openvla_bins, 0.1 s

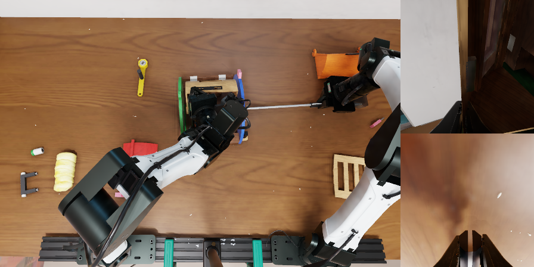R 367 -90 816, -26 22 94, 6 97 -22, 15. L -16 -114 731, -30 -75 59, 2 62 79, 3. Camera 786, 0 -32 -95

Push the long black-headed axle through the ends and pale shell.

128 128 128 128 128 128 0 128 128 131 128 128 128 0
